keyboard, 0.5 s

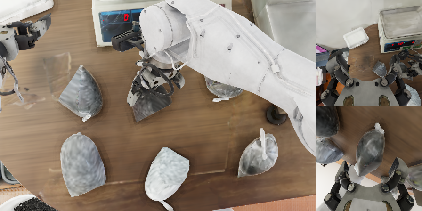R -14 807 207, -18 94 -28, 80 31 51, 120. L -263 587 294, 1 58 81, 100 3 -3, 120. Camera 875, 0 98 22, 100 0 0

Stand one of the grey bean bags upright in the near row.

R> a3 f22 s7 x40
